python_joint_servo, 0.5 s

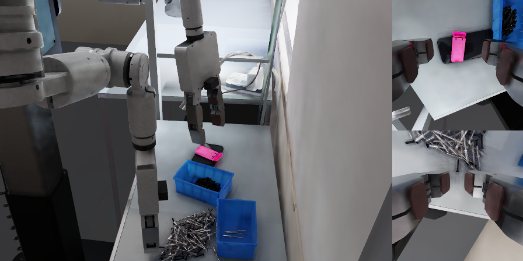R joints 12 75 -21 -105 -82 -70 -111, 400 -225 26, -1 0 -100, 26 -97 0, 36. L joints 5 78 142 80 -71 -117 144, 489 153 97, 16 -7 -98, -42 -91 0, 101. Camera 615 -937 830, -12 82 -55, 99 15 0
right.servo_j([0.216, 1.309, -0.368, -1.832, -1.429, -1.220, -1.930])
right.gripper.move(0.036)
left.servo_j([0.082, 1.367, 2.478, 1.399, -1.232, -2.043, 2.510])
left.gripper.move(0.101)

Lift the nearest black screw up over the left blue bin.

right.servo_j([0.189, 1.318, -0.389, -1.821, -1.464, -1.196, -1.892])
right.gripper.move(0.024)
